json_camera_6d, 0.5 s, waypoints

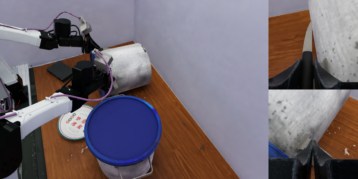R -95 -50 815, 52 -43 74, 84 40 -36, 0. L -193 -224 975, 92 -5 39, 27 80 -53, 17. Camera 786, 0 -66 -75
{"right": {"position": [-0.095, -0.050, 0.815], "rotation": [0.142, -0.807, -0.573, 0.843, 0.402, -0.357], "gripper": 0.000}, "left": {"position": [-0.193, -0.224, 0.975], "rotation": [0.291, -0.592, -0.752, 0.267, 0.804, -0.530], "gripper": 0.017}}

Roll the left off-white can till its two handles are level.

{"right": {"position": [-0.094, -0.050, 0.817], "rotation": [0.139, -0.799, -0.585, 0.851, 0.399, -0.342], "gripper": 0.000}, "left": {"position": [-0.200, -0.225, 0.973], "rotation": [0.282, -0.591, -0.756, 0.276, 0.804, -0.526], "gripper": 0.000}}
